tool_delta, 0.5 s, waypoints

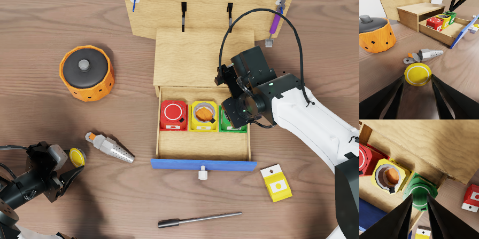R 120 835 336, -18 95 26, 87 3 49, 27. L -266 865 220, 63 50 60, 69 0 -72, 51. Camera 915, -2 94 35, 100 2 0

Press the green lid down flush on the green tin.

R508500478499507500499 L500500500500500500496
